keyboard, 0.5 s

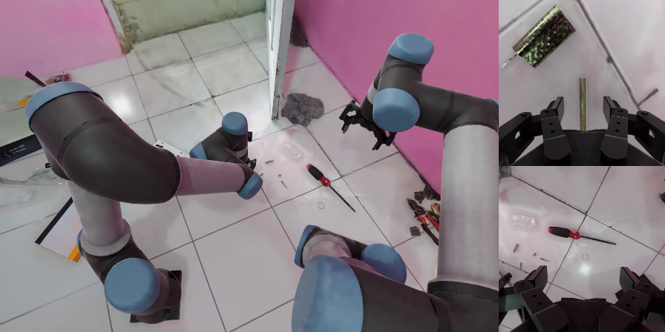R 308 642 474, -2 100 -1, 78 1 -63, 85. L -45 932 530, -1 100 -1, 99 0 -12, 48. Camera 956, 0 86 51, 100 0 0

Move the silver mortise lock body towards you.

L> a2 r2 w2 q1 z37
